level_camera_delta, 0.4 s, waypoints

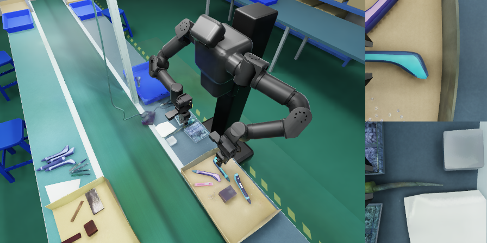R 14 1059 845, -1 100 0, -58 0 81, 27. L 237 1050 541, 1 100 0, 86 -2 52, 31. Camera 1125, 1 78 63, 100 -1 0

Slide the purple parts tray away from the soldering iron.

R525502532500501498491 L462454480499474501501
